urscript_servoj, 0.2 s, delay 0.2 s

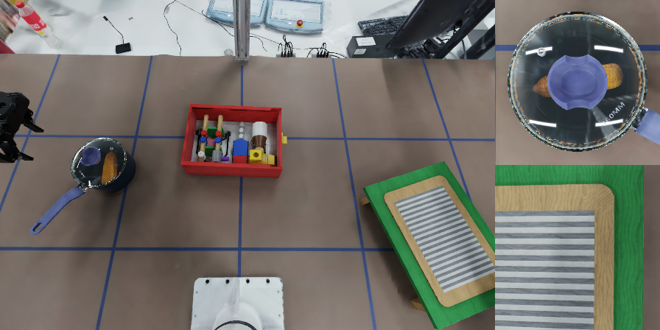R joints 77 -125 130 -82 138 1, 265 -674 252, -3 8 -100, 30 -95 -8, 43. L joints -65 -91 -118 -84 -131 56, 457 527 237, 0 0 -100, -100 1 0, 76. Camera 188 -20 788, 36 -1 -93, 0 -100 1
servoj([1.3370, -2.1731, 2.2652, -1.4306, 2.4022, 0.0200]) # right
rq_move(129) # right
servoj([-1.1391, -1.5956, -2.0667, -1.4737, -2.2842, 0.9810]) # left
rq_move(33) # left

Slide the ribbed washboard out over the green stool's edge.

rq_move(128) # right
servoj([-1.1450, -1.5920, -2.0686, -1.4702, -2.2869, 0.9849]) # left
